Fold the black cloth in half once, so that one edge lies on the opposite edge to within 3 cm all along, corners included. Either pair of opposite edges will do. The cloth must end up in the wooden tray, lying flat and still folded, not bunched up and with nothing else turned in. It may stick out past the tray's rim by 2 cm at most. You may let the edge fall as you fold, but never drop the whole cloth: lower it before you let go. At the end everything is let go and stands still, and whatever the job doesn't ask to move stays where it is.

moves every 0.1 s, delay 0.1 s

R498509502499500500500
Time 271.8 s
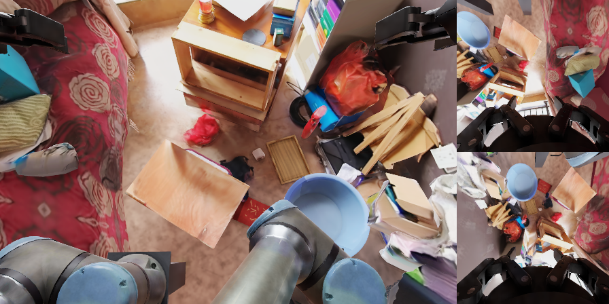C569 R571584330501588548400501499088 L429583327501588548400502499088

R497518504498499500500
R494535508496498500500
R493545511496498500500
R489560514494497500500
R488566516493497500500
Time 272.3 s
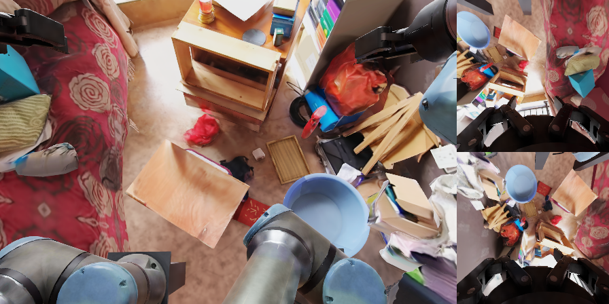C569 R569597333500590544400501497088 L429583327501588548400502499088

R487571517492496501493
R487572517493497501493
R487572516493496500492
R487573517493496500500
R487572517492496500500
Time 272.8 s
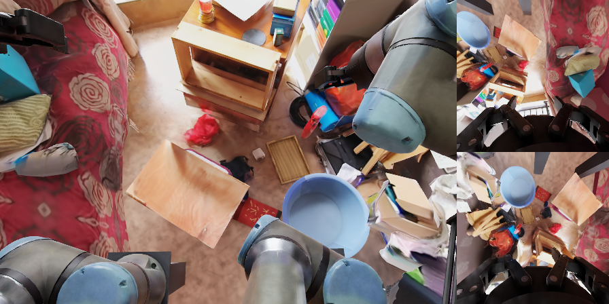C569 R562630340497594533400500490080 L429583327501588548400502499088

R487573517492497500500
R486573516493497500495
R487573516493497500495
R487572516493496501493
R487572517492496500500
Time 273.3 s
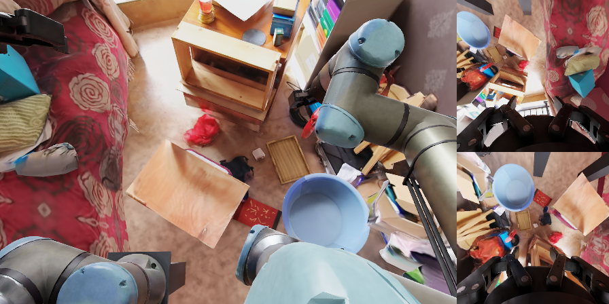C569 R556663348495597522401499485074 L429583327501588548400502499088

R487573516492496500500
R487573516492497500500
R487572516493497501500
R486572516493497500500
R486573515494496500492
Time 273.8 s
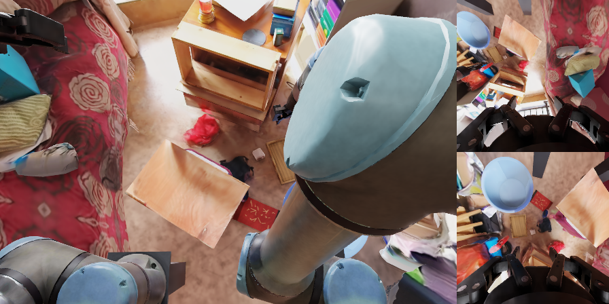C569 R550696355494599510402496480072 L429583327501588548400502499088

R486573514494496500492
R487573514495496501488
R486573514496496501500
R486573513497496500491
R485573512498496500495
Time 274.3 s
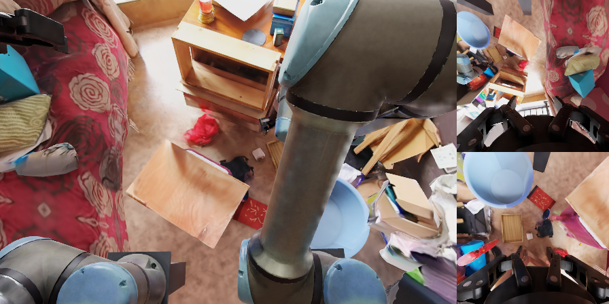C569 R544730361493600501404494474059 L429583327501588548400502499088

R486571512498496500491
R486570511497497501500
R487560509497497501493
R489552508498497501500
R493535505
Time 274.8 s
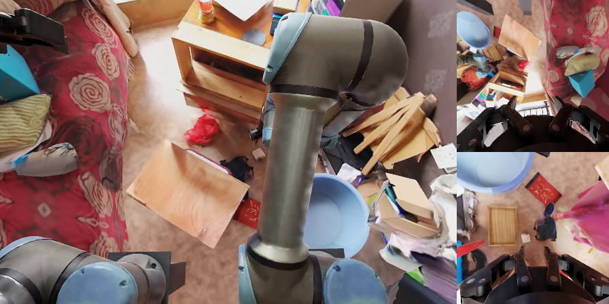C569 R537760366493600496405492469048 L429583327501588548400502499088

R495526504
R497511502
R498505501
hold
hold
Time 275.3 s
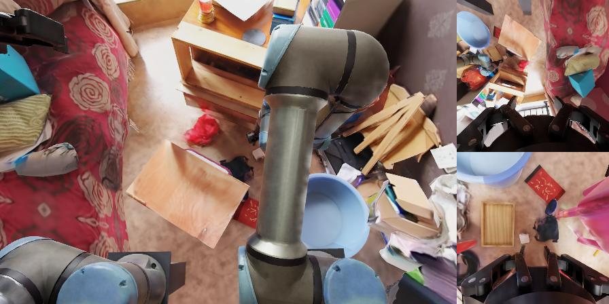C569 R536769367492600496406491468046 L429583327501588548400502499088

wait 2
R498509497499499501500
R497518494498498503500
R494535488497496505500
R494544485496496507500
R492554481496495508500
R492556480496495508500
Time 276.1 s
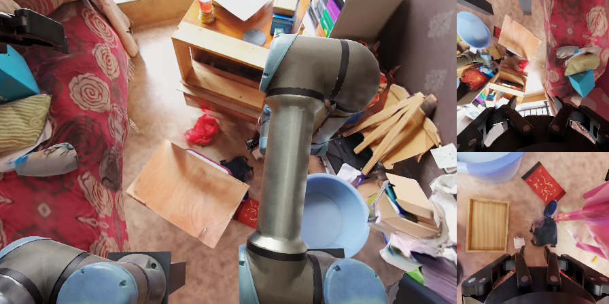C569 R533781363486599492408484464046 L429583327501588548400502499088

R492555482496495507500
R493552486496496506500
R494546490498498504500
R494543492
R496533496
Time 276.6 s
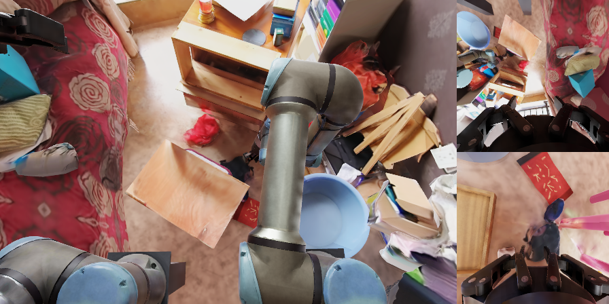C569 R530805356477596486412474460046 L429583327501588548400502499088

R497526497
R498513498
R499506499
hold
hold
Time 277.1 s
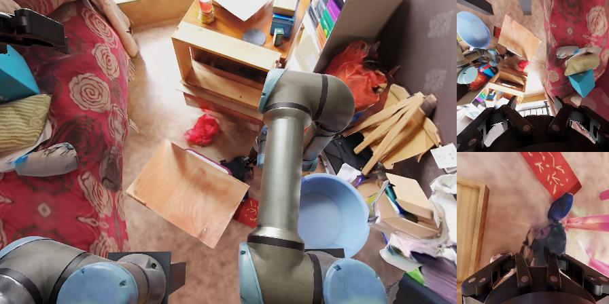C569 R529813356477596486412473460046 L429583327501588548400502499088

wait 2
R500506499
R500511499
R500514499
R500513500
R500508500500500500460
R500503500499500500460
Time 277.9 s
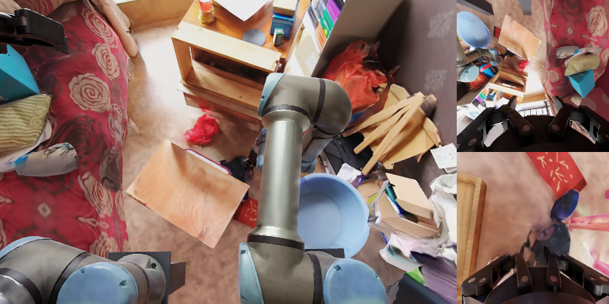C569 R529817356477596486412473460045 L429583327501588548400502499088

R500500499499500500460
R500500500500500500471
R500499501501500500486
R500500500500500500491
R500500500500500500491
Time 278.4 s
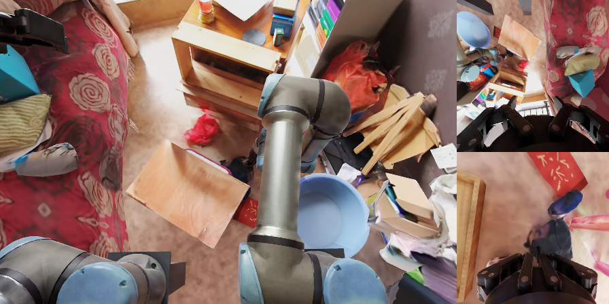C569 R529818355477596486412473460010 L429583327501588548400502499088

R501500501500500500491
hold
hold
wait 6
R499491500
R498481501
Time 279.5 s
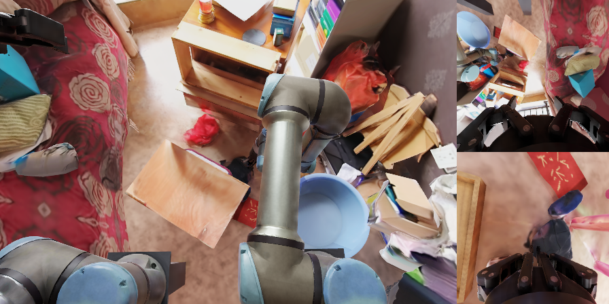C569 R529817355477596485412473460009 L429583327501588548400502499088

R498473503
R498472504
R498472503
R498471503
R499471504
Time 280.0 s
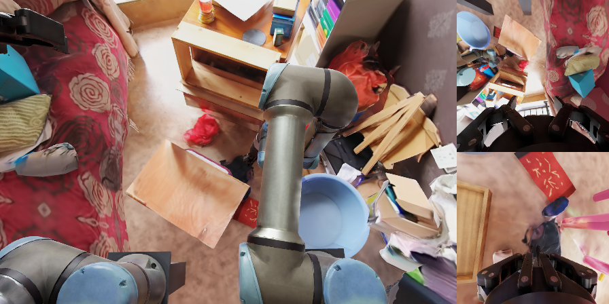C569 R528806356477596485412473460009 L429583327501588548400502499088

R499471504
R500471504501501498492
R500472503502502497492
R502472504502504495492
R503472504502504495492
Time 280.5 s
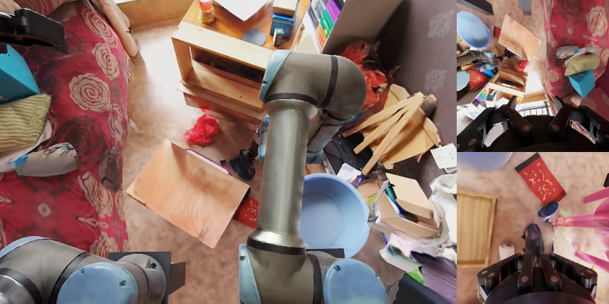C569 R529793357479597487411476461009 L429583327501588548400502499088

R504471505502504494492
R504471504503504495492
R504472504503504495492
R504472504503504495492
R503475504502503495492
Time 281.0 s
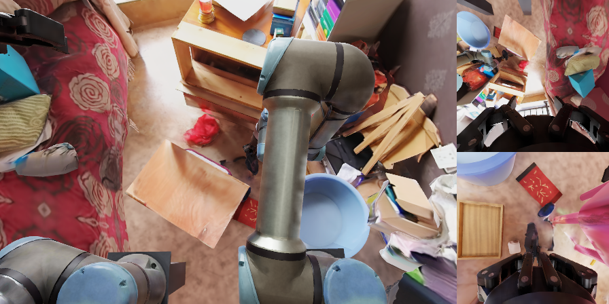C569 R531781359487599491407484467009 L429583327501588548400502499088

R503477503502503495492
R501487502501502497492
R500493502
hold
hold
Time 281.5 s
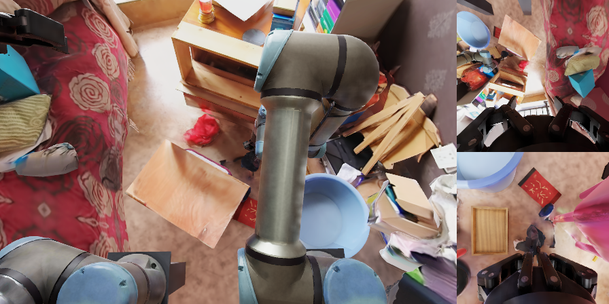C569 R532774359491599494405490469009 L429583327501588548400502499088

hold
hold
hold
hold
hold
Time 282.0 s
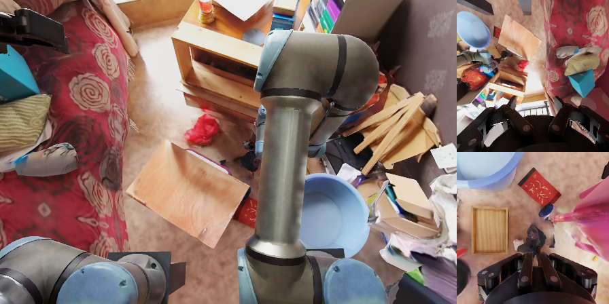C569 R532774360491599494405490469009 L429583327501588548400502499088

hold
hold
hold
hold
hold
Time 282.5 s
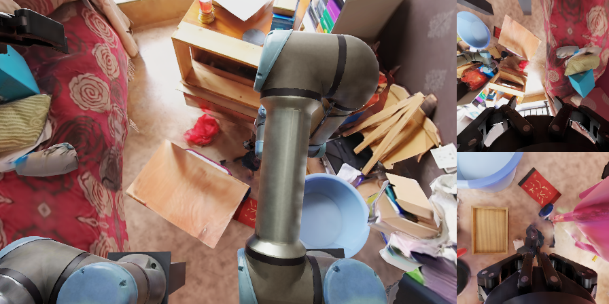C569 R532774360491599494405490469009 L429583327501588548400502499088

hold
hold
hold
hold
hold
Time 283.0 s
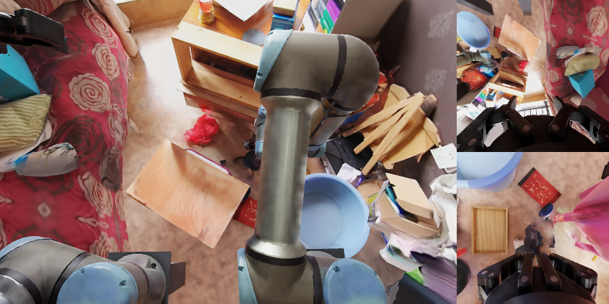C569 R532774360491599494405490469009 L429583327501588548400502499088

hold
hold
hold
hold
hold
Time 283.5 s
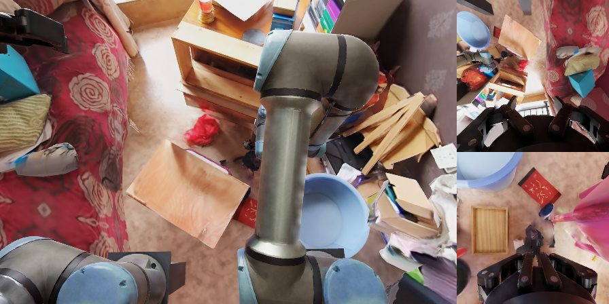C569 R532774360491599494405490469009 L429583327501588548400502499088

hold
hold
hold
hold
hold
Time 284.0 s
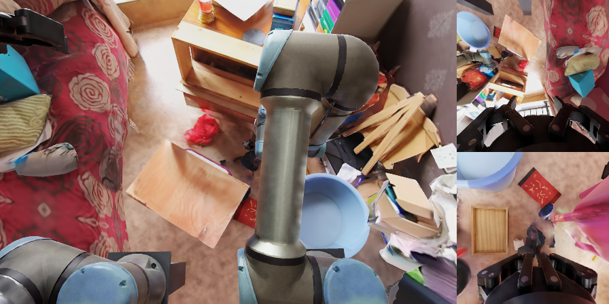C569 R532774360491599494405490469009 L429583327501588548400502499088

hold
hold
hold
hold
hold
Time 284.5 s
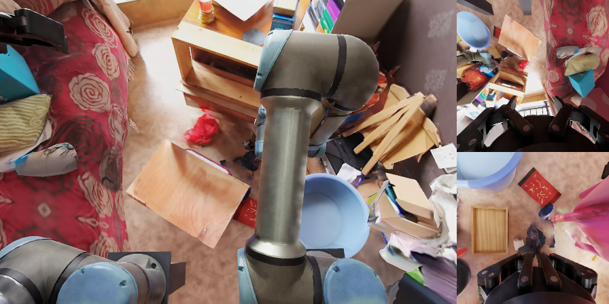C569 R532774360491599494405490469009 L429583327501588548400502499088

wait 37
R510500502
R520500505501500499492
R537500510
R546500514501500498492
R555501516501500498492
R556501515
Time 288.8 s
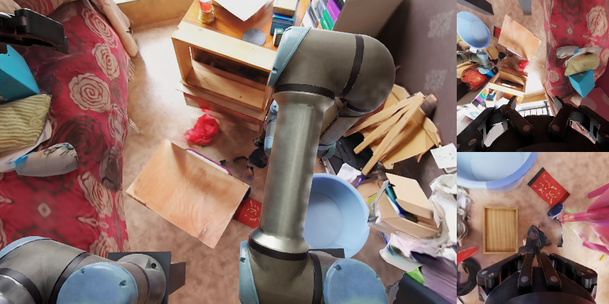C569 R545774364493600495405492469009 L429583327501588548400502499088

R557501515501500498492
R556502513501500498492
R556502514
R556502513501500498492
R556502514
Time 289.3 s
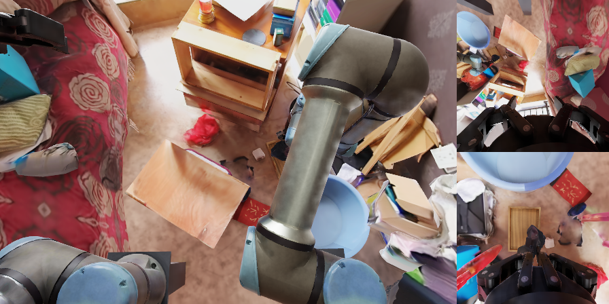C569 R570773373496600498405496469009 L429583327501588548400502499088

R556502513501500497492
R553503513
R549504511501501498492
R536512507
R525518504
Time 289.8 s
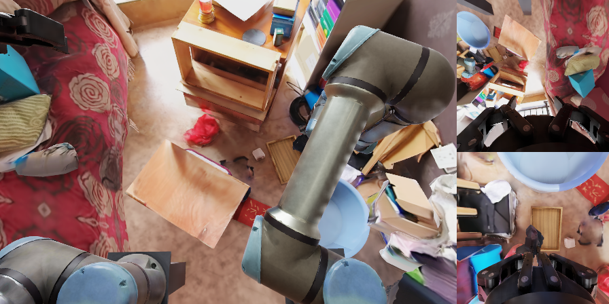C569 R594774380499600500405499469009 L429583327501588548400502499088

R507523494
R498523487
R489520479
R487517477
R483515477
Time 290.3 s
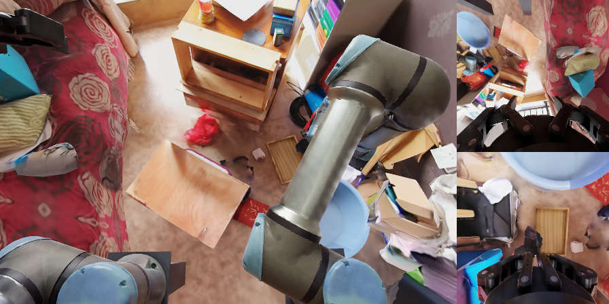C569 R596782377500600500405500469009 L429583327501588548400502499088

R481515479
R477515482
R476514484
R475514487
R475515488
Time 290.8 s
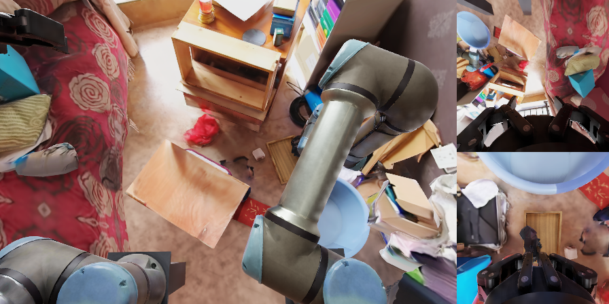C569 R587787369500600500405500469009 L429583327501588548400502499088

R475517490
R475518491
R476519493
R477520494
R480519494
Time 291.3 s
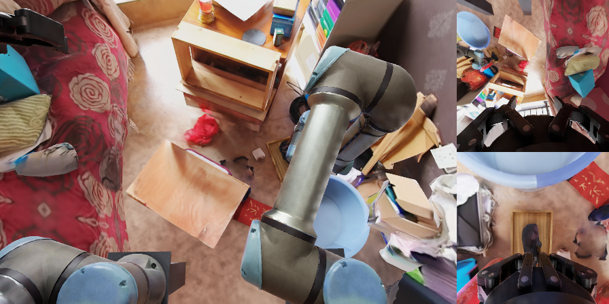C569 R576794366499600500405500469009 L429583327501588548400502499088

R483518494
R491512495
R496506497
R500502497
R500502497
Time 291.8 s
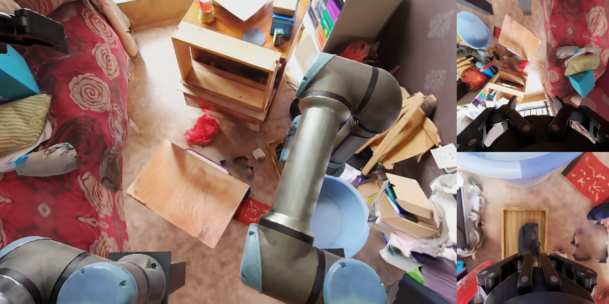C569 R571799365499600500405500469009 L429583327501588548400502499088

R500502497
R500502497
R500501498
hold
hold
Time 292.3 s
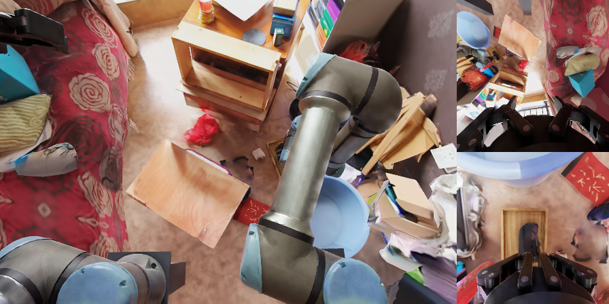C569 R571799364499600500405500469009 L429583327501588548400502499088

hold
R494501498
R488502496
R484502496
R484501496
R490500498
R495500499
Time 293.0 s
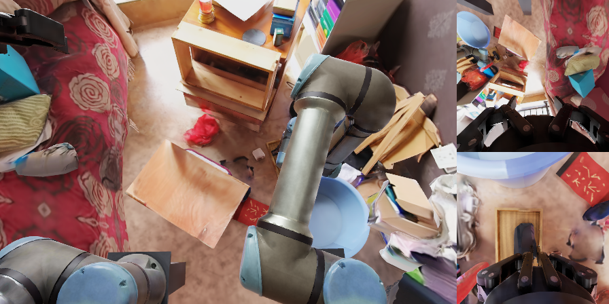C569 R566800362499600500405499470009 L429583327501588548400502499088

hold
hold
hold
R494502499
R488504497
R484505496
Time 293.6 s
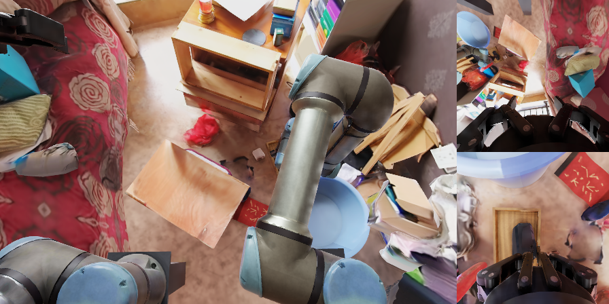C569 R565801362499600500405499469009 L429583327501588548400502499088

R484505496
R486504496
R487504496
R492502497
R496501498
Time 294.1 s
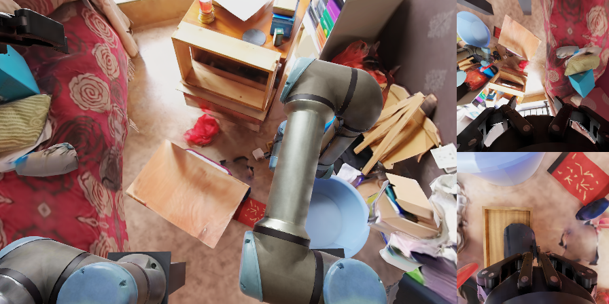C569 R558802360499600500405499469009 L429583327501588548400502499088

hold
hold
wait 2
R509498503
R517495505
R526494508
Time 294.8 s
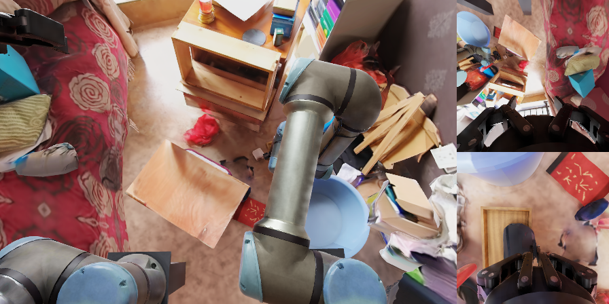C569 R559803360499600500405499469009 L429583327501588548400502499088

R529494510
R529497510
R528498510
R526501510
R527502510
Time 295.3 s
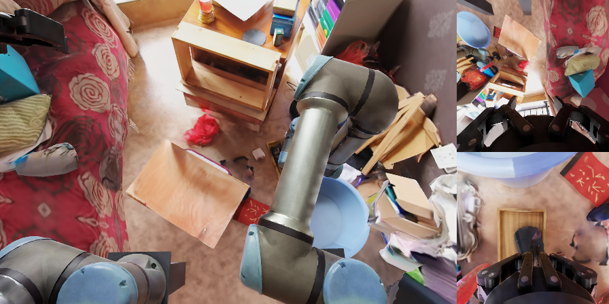C569 R571802363499600500405499469009 L429583327501588548400502499088

R525504509
R523506506
R520509505
R518510504
R515511504
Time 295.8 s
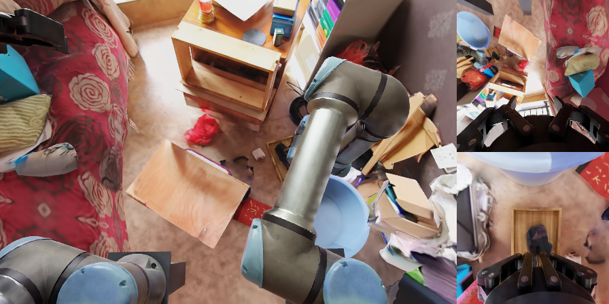C569 R581804367500600500405500469009 L429583327501588548400502499088

R513511503
R510511503
R508510502
R505506501
R503503500
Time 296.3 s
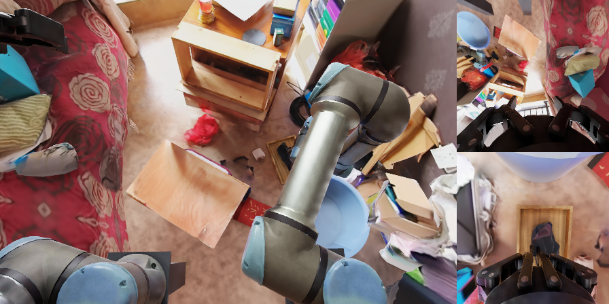C569 R586808369500600500405500469009 L429583327501588548400502499088

hold
hold
hold
R503500500
R506500501
R508500502
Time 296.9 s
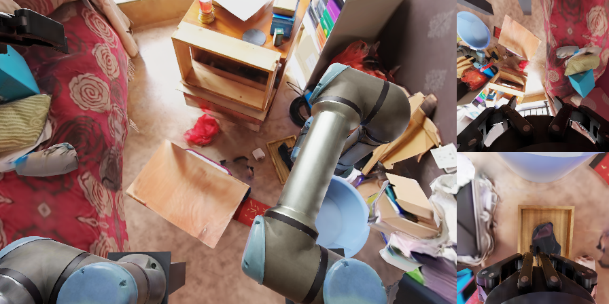C569 R587809369499600500405499469009 L429583327501588548400502499088

R508501503
R507503502
R506504502
R503503501
hold
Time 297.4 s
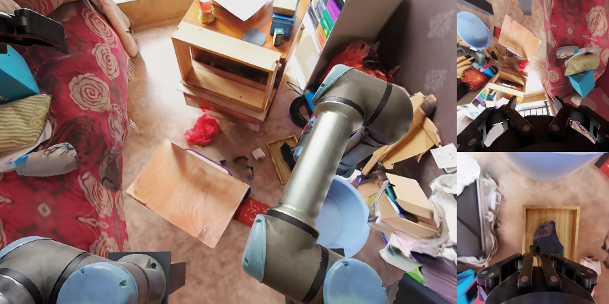C569 R590810370500600500405500469009 L429583327501588548400502499088

hold
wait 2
R503502501
R506503502
R506503501
R503501500
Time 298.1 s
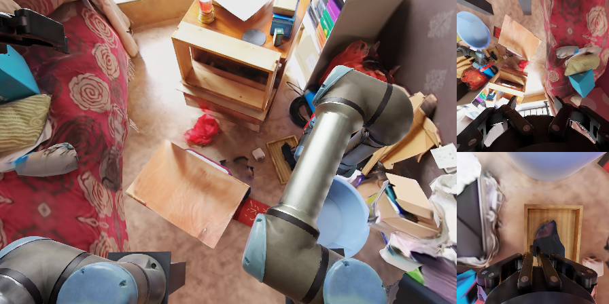C569 R592811370499600500405499469009 L429583327501588548400502499088

hold
hold
hold
R500500500500500499516
R500500500500500499516
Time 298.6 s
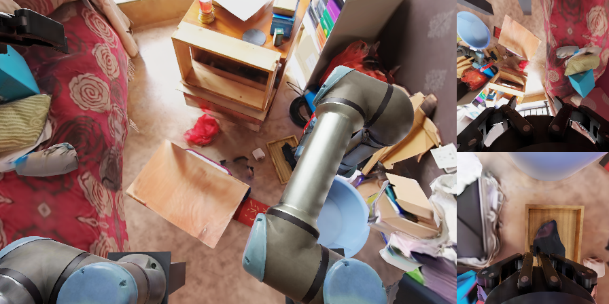C569 R592811370499600500405499469009 L429583327501588548400502499088

R500500500500500499516
R499500500500499500505
hold
hold
hold
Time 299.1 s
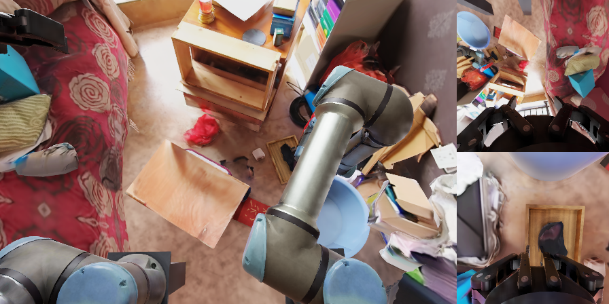C569 R592811370500600500405500469025 L429583327501588548400502499088

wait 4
R501490500500500500505
R502480501500500500505
R500467503500500500513
R498462506500500500509
R487455508500500500521
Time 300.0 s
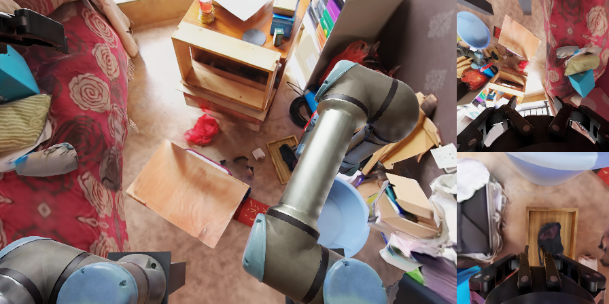C569 R592804370500600500405500469034 L429583327501588548400502499088

R479452510500500500513
R476453511501500500523
R478458510501501500514
R484468508501501500514
R488476506
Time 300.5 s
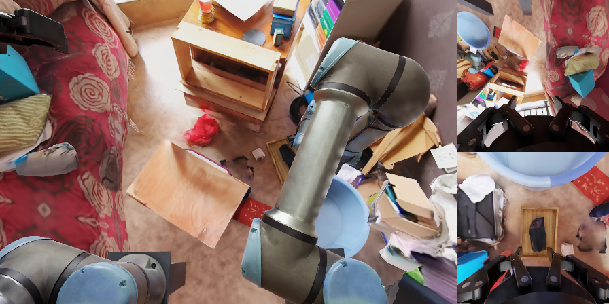C569 R582784373500600500405500469062 L429583327501588548400502499088

R495488504
R498494503
R501498502
R501498502
R501498502
R501499502
hold
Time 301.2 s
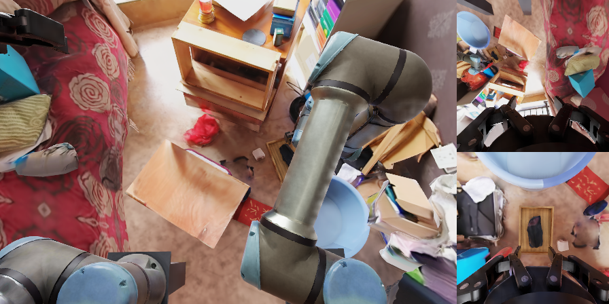C569 R580780374500600500405500469066 L429583327501588548400502499088

hold
hold
hold
hold
hold
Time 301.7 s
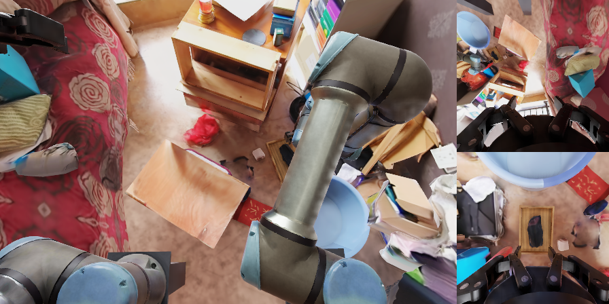C569 R580780375500600500405500469066 L429583327501588548400502499088

hold
hold
hold
hold
hold
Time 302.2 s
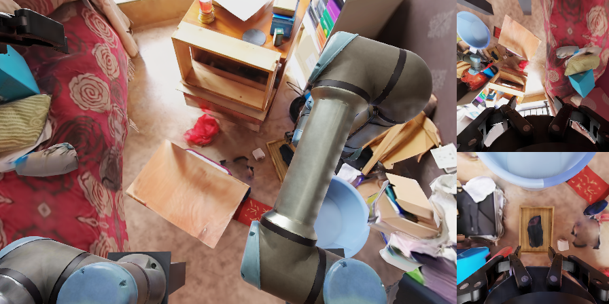C569 R580780375500600500405500469066 L429583327501588548400502499088

hold
hold
hold
hold
hold
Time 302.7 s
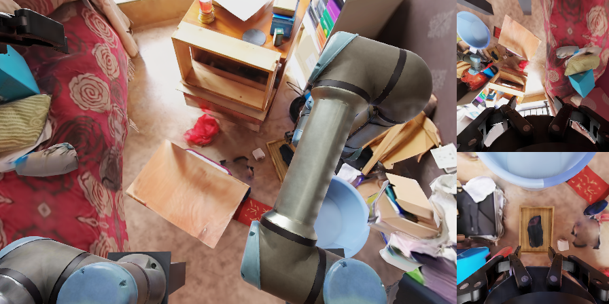C569 R580780375500600500405500469066 L429583327501588548400502499088

done
